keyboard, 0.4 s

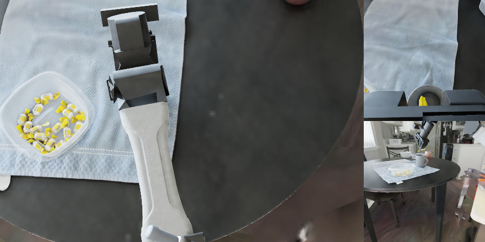R -82 850 421, -10 76 65, 99 1 14, 12. Camera 1003, 0 93 36, 100 0 0

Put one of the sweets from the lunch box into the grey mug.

> d4 f44 w5 k4 l1 x12
